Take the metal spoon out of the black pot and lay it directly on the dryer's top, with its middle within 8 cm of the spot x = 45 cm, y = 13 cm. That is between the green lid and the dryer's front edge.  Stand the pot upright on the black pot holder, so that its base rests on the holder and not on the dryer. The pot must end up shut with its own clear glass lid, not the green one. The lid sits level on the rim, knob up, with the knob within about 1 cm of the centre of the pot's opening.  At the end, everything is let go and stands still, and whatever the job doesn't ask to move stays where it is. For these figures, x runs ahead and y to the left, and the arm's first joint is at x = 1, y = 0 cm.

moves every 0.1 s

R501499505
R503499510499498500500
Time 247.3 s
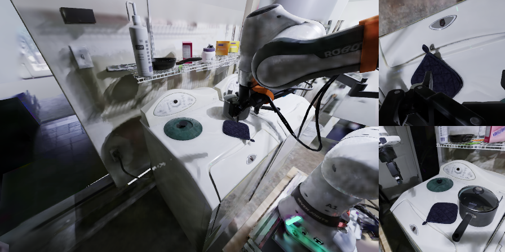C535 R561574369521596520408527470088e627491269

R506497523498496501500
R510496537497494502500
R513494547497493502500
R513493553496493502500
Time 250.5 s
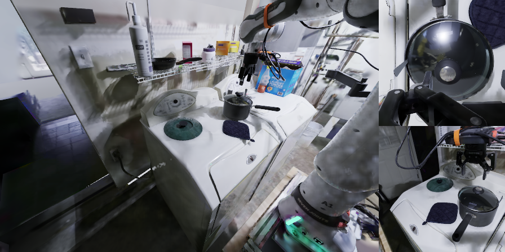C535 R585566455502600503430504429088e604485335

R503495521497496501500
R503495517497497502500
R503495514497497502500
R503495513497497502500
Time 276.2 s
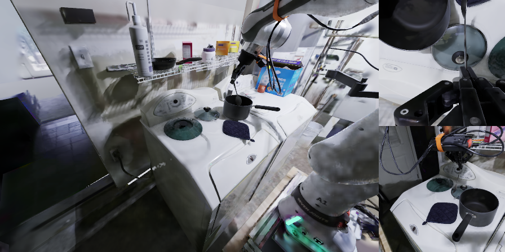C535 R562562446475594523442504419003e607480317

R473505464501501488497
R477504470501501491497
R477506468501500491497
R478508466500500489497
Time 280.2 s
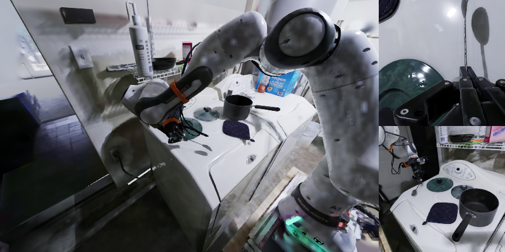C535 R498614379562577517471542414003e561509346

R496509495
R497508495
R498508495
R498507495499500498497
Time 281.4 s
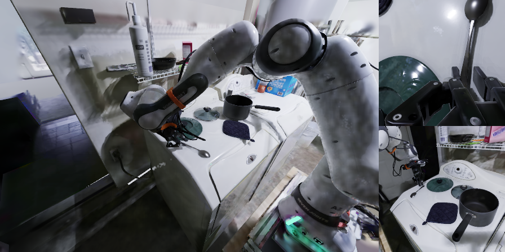C535 R497619378564575516472543414026e558513347

R499500497
R500500498
hold
hold
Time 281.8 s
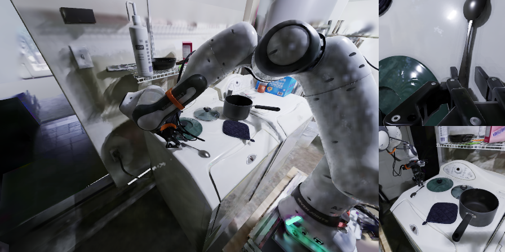C535 R497619378564575516472543414028e557513347

hold
hold
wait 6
R498494499
R496488499
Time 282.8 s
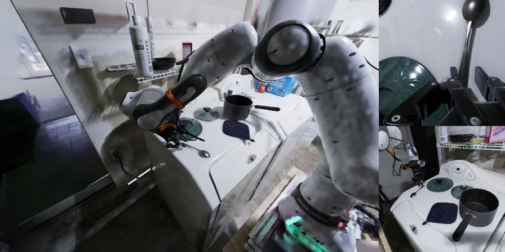C535 R497619377564575516472542414028e557513347

R499477502500502502500
R502468505501503503500
R514458513502507506500
R525452521503511508500
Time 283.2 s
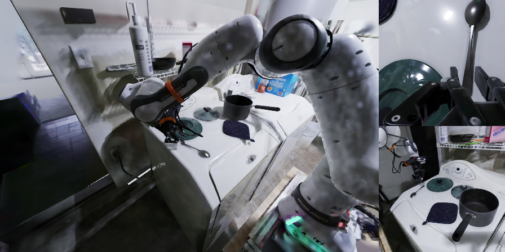C535 R496613379563576514468542415028e558511346

R536456525503513509505
R543463525504513510505
R544472523505512510500
R534483514505508508500
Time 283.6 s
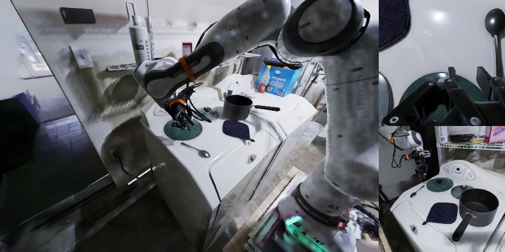C535 R505600387558581505452540422033e569501345

R533485513505508508500
R533485513505509508500
R537482517506511509500
R531486514505509508500
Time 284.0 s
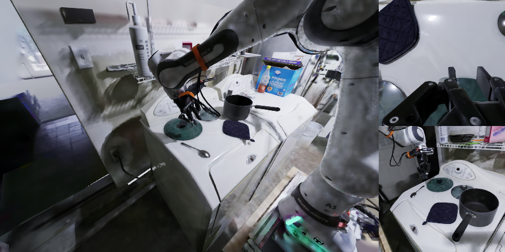C535 R513595393553585502442538428033e577495342

R533485515506509508500
R534484516505509508500
R538483519506510509500
R531487515505508507500
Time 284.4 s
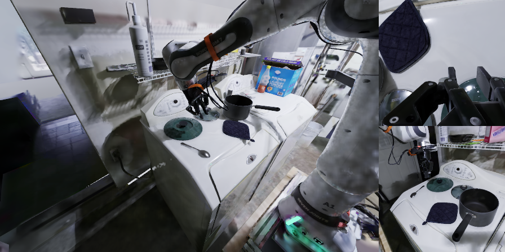C535 R523589400546589498430535438033e585490338

R533488516505507508505
R535490517505508508505
R539489520505509509500
R532492515504506506500
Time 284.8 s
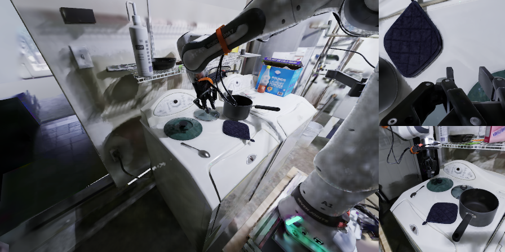C535 R532585406539592496421532447038e591486333

R533494517504506506500
R533496518504507507500
R538497522504508508500
R532498517504506506500
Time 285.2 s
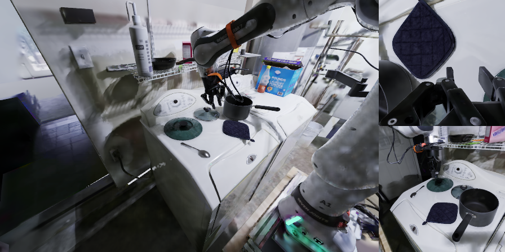C535 R541583413533594495415528455038e594484331

R533497518504506506500
R533497518504506506500
R537497521505507507500
R530498516504505506500
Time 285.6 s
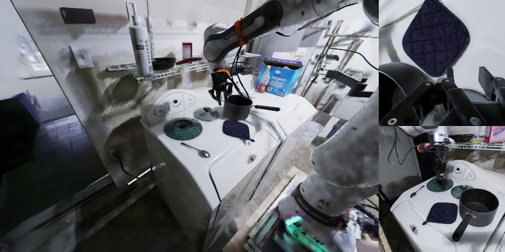C535 R550581420528596494410524463038e597483329

R532498518504506506500
R533499519504506506500
R537499523504507506500
R530500517504505505500
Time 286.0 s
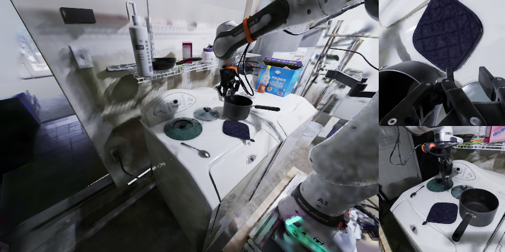C535 R558580426522597494407520470038e600483329

R531500518504505505500
R531500519504505505500
R536500522504506505500
R529501517503504504500
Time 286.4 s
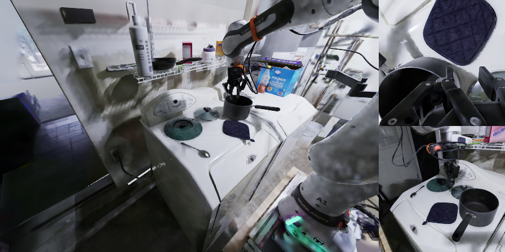C535 R568579433517598495404515478038e602483330

R530501519503504504500
R530501522503504504500
R534501527504505505500
R527502523503503504500
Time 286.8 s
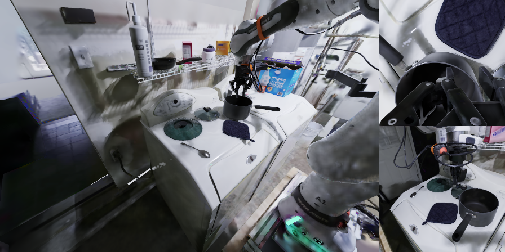C535 R578578439513599496402512485038e604483330

R528504526503503504505
R528505528502504504505
R532505532503505504500
R526505527502503504500
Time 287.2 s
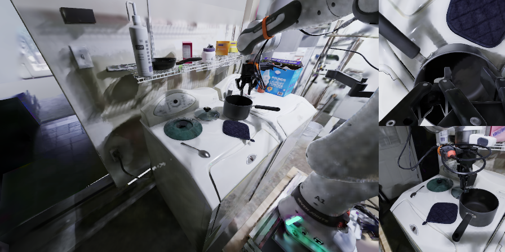C535 R587578445509600496401509490043e606484333

R528505528502503504500
R529505530502504504500
R531504532503504504500
R526505528503503503500
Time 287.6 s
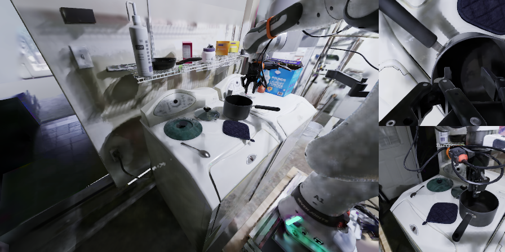C535 R596578452505600497400505496043e608485338

R523505525502503503500
R519505522502502503500
R517504520502502502500
R516504518
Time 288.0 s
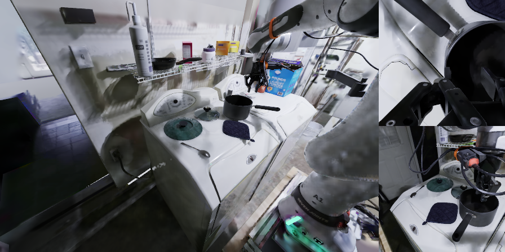C535 R601579457503600498400502499043e609487341

R514504516502501502500
R511504514
R510504513
R510504512501500501500
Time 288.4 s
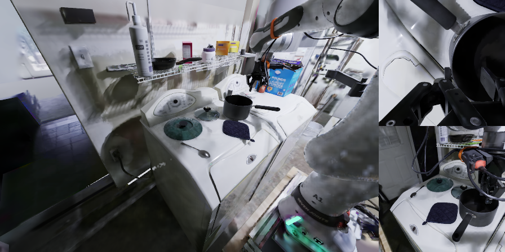C535 R605578460501600499400501501043e610488343

R509505511
R510505511501501501500
R508505508
R506504507
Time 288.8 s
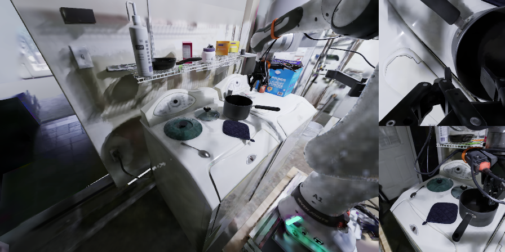C535 R606579462500600499400500502043e610488344

R504504505
R503503504
R503504504
R503504503
R502504503
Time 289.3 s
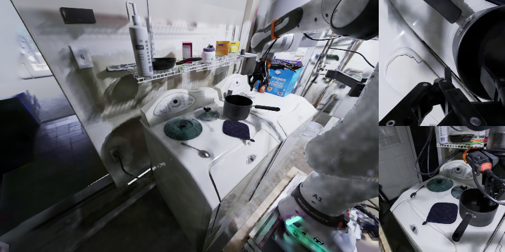C535 R607579462500600499400500502043e611489345

R502503503
R500501503
R499500502
hold
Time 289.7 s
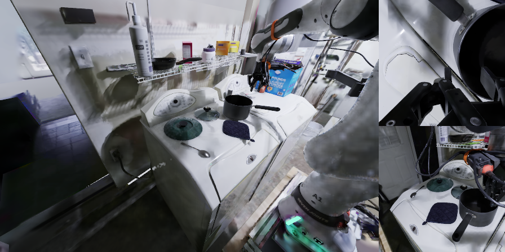C535 R607580463500600499400500502043e611489345

hold
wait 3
R501506499
R501513499
R501527498
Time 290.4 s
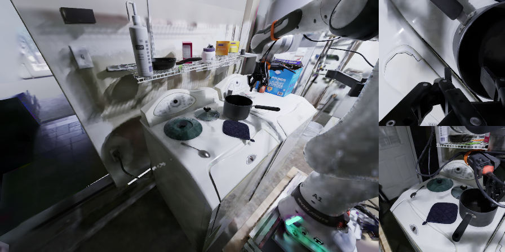C535 R607580463500600500400500502043e611489346

R500541496
R500536495500501500500
R501539494
R501540494
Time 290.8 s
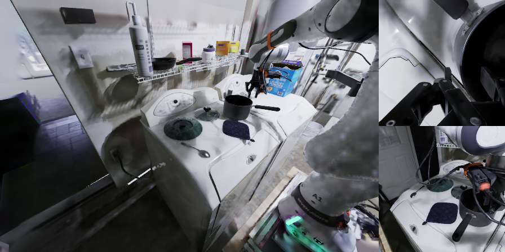C535 R607591464499600500400499502043e611491348

R501539494
R501538494
R501530495
R501522495
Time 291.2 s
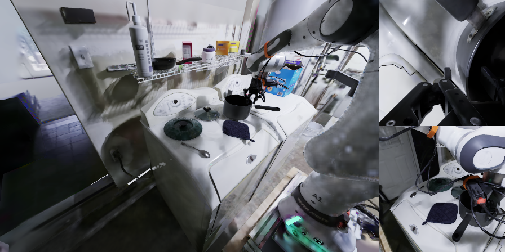C535 R607603463499600500400499502043e611493352

R501512495
R502505495
R502501495500501499460
R502500495500501499460
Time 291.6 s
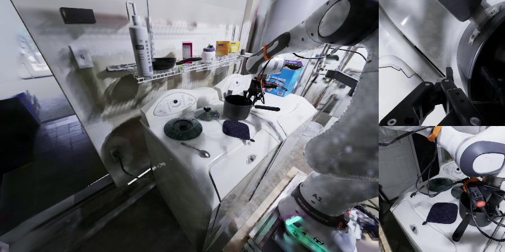C535 R607605463499600500400499502035e611493353

R502500495500501499461
R502500495500501499471
R502500495500501499480
R502500495500501499490
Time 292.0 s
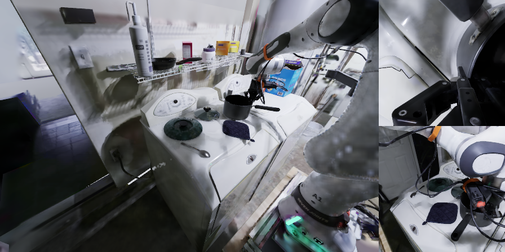C535 R607605463499600500400499502008e611493352

R501500496500501499493
R500500497500501499493
R500500497499501499493
R499500497
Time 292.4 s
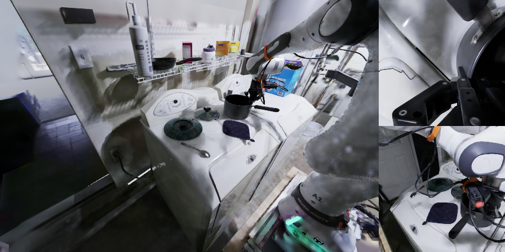C535 R608605463499600500400499504007e611493352

R499500497
R499500498
hold
R499497499
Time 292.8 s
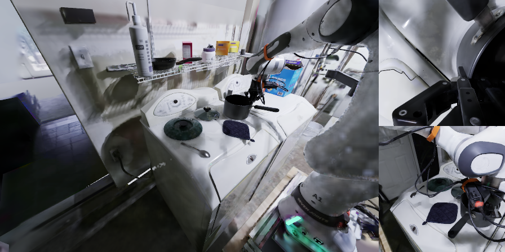C535 R608605463499600500400499504007e611493352

R499494499
R499486498
R499479497
R499470495
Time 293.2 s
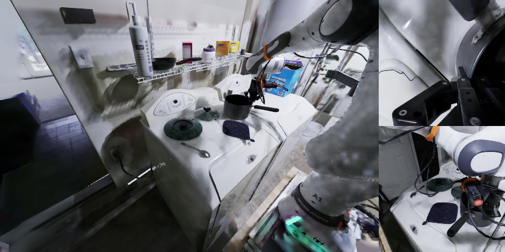C535 R607604462500600499400500503007e611492351

R499463496
R500462497
R500464499
R501471501
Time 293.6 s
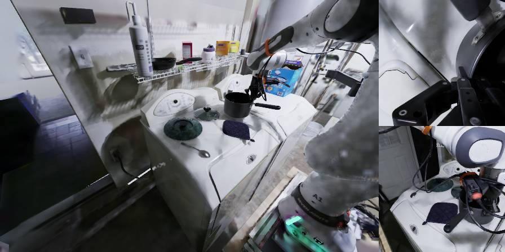C535 R607598460501600498400501503007e611491348

R501477502
R500482503
R500484503
R500484503
R500483504
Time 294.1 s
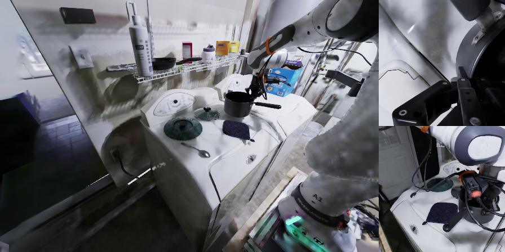C535 R607597459501600498400501503007e611490348

R500484504
R500487504
R500492504
R499498503
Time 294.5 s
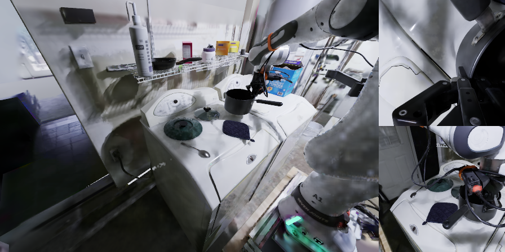C535 R607593460501600500400501503007e610489346

R499502503
R499504502
R499504502
R499504502
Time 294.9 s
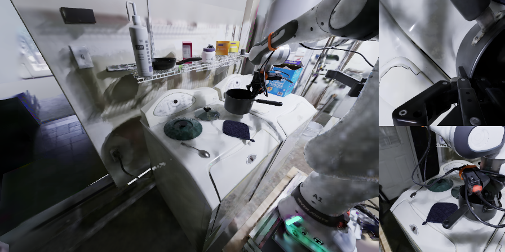C535 R607593460500600499400500504007e611489346

R499503502
R499502503
R499501503
R499500503
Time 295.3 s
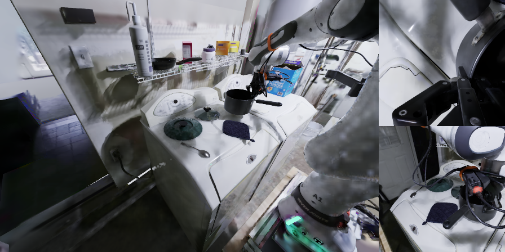C535 R607593460500600499400500504007e611490347

hold
hold
hold
hold
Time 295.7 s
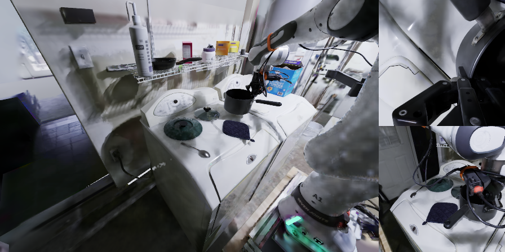C535 R607593460500600499400500504007e611490347

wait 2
R499500494
R497500490
R493501477
R490501464
R488500451
R486497445
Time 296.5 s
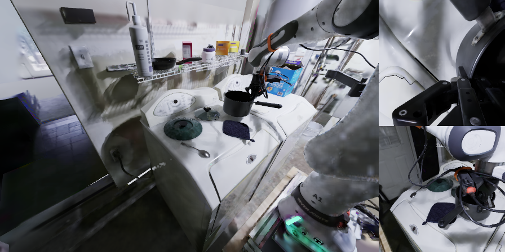C535 R604595454499600497400499502007e610488343

R487496445503501499493
R487496444503501499493
R487497443503502499493
R487498445503503499493
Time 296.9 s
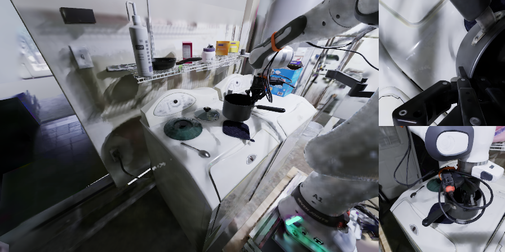C535 R600594440499600497400499501007e609483332

R487499445503503499493
R487501445504503499493
R489501451504503499493
R490504456504502499493
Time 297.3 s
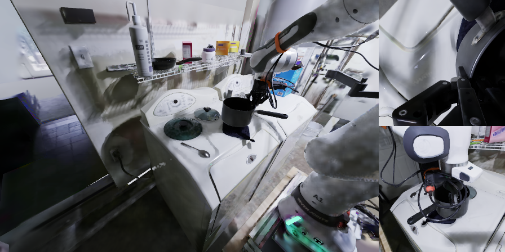C535 R597595429499600497400500501007e608481322

R492506462504502499493
R493507468504503500493
R496505477503503500493
R497506482503503500493
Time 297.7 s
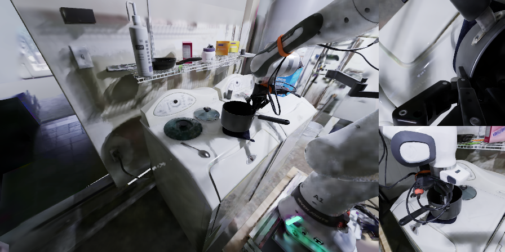C535 R594598420500600497400500501007e608480315

R498506487503503499493
R498507489504503499493
R497507490504502499493
R498507491503502500493
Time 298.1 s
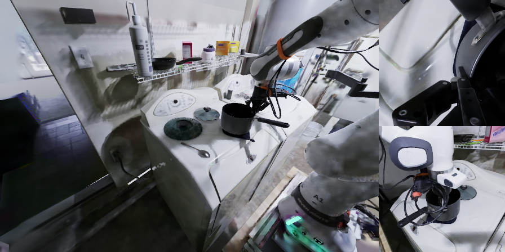C535 R594600418500600497400500501007e608480314

R498507492503502500493
R499505494503502500493
R499504495503502500493
R499504496503502499493
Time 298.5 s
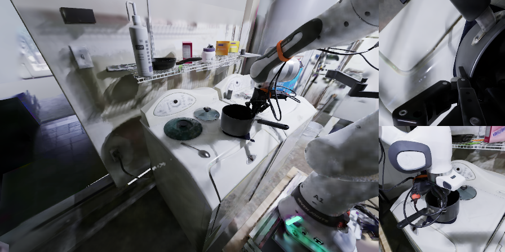C535 R594602417500600497400500502007e608480314

R499503496503502499493
R499503496503502499493
R499503496503502499533
R499503496503502499533
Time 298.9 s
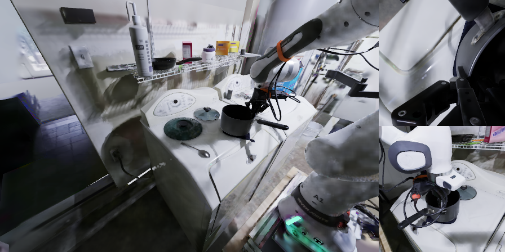C535 R594602417499600498400499502014e608480314

R499503495502502499531
R500505492501502499521
R501507492500501499513
R503506494
